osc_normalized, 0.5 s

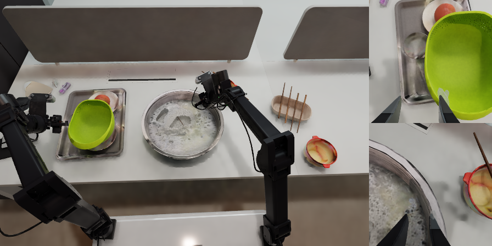R 531 -56 148, 57 34 -75, 57 -82 6, 26. L 316 499 227, 57 0 -82, 1 -100 0, 43. Camera -97 24 915, 54 1 -84, 4 -100 2

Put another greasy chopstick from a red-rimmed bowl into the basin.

[0.330, -0.274, -0.037, 0.003, -0.163, 0.170, 0.41, 0.000, 0.000, 0.000, 0.000, 0.000, 0.000, 0.00]
